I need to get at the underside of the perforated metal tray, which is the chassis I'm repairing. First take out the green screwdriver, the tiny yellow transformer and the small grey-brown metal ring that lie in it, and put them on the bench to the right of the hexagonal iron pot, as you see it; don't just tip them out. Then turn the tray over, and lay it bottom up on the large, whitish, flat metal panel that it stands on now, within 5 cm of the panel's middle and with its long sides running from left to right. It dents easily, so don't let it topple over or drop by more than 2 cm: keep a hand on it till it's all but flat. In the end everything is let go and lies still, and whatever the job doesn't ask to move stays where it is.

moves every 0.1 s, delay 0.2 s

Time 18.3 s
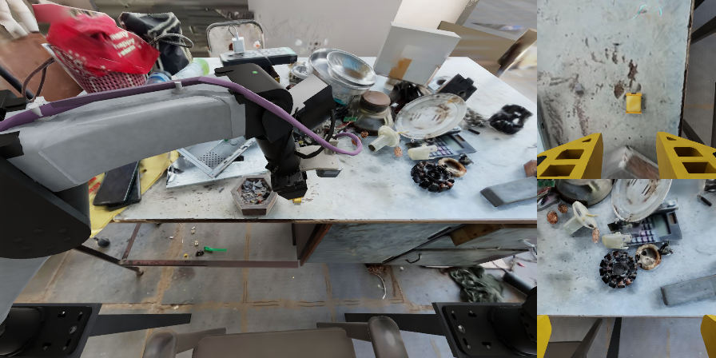C555 R615535317499586550600500502093 L511592314532595505508503400031

L468469537501483491500
L481465532503486489500
L483462534505486488506
L482462536505486487506
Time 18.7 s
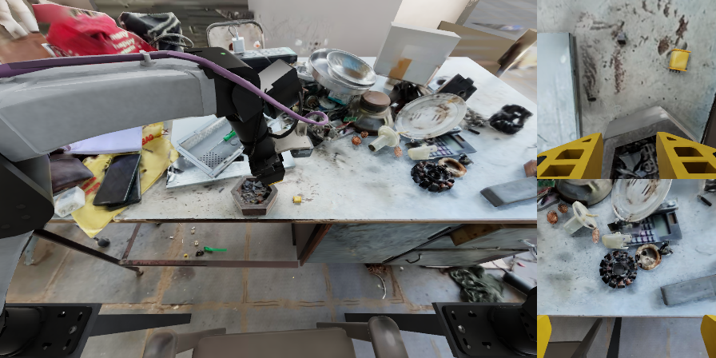C555 R615535317499586550600500502093 L499593323529595507524500403031

L477463539505484487500
L481463535505486488500
L480463537505486488500
L480463537505486488500
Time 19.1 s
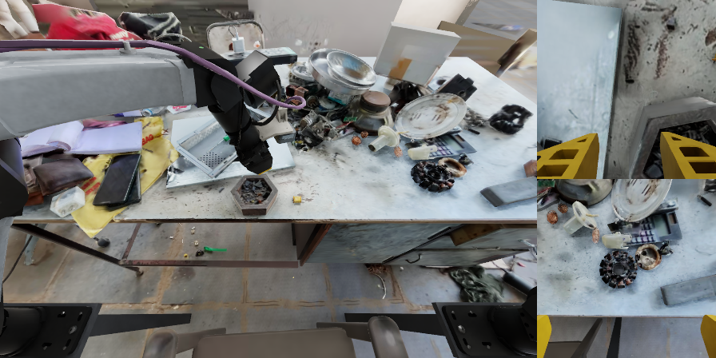C555 R615535317499586550600500502093 L492592332531594511537499407036

L476464538504485488500
L480464533504487488500
L479464534505486488505
L479463534505486488505
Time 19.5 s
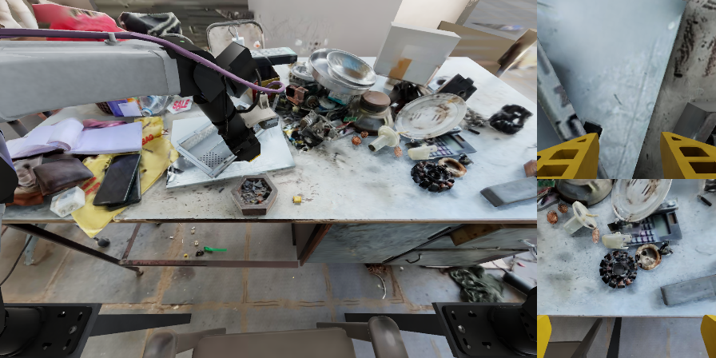C555 R615535317499586550600500502093 L484593341532593516550498414036

L476463537505485487500
L480462533505487488500
L478464534505486488500
L479465535505486488500
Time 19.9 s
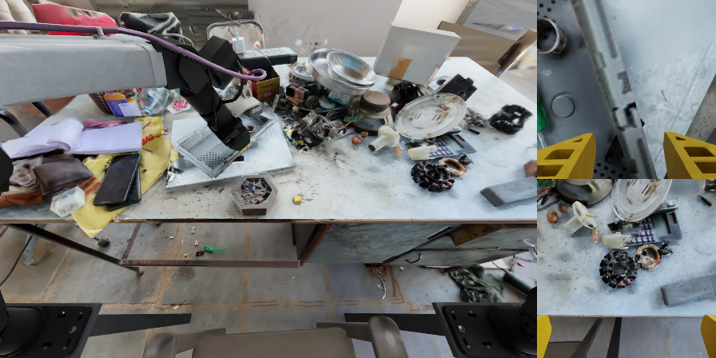C555 R615535317499586550600500502093 L476593350532592521562496422041

L478467537505485488500
L483468531505488490500
L488476529505490490500
L495482526506493491500
